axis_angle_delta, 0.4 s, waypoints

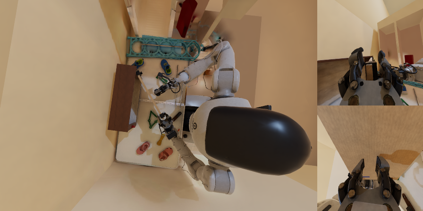R 363 -190 219, 83 55 0, 0 0 -100, 33. L 292 -21 352, 39 -56 73, -79 -61 -6, 40. Camera 323 -55 1189, 1 -4 -100, -99 -12 0

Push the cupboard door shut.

right position: 0.0 0.0 0.0; rotation: -0.91 -0.41 -0.05 0.1; gripper: 3.3
left position: -0.8 1.0 0.0; rotation: 0.06 0.89 0.44 0.1; gripper: 4.4
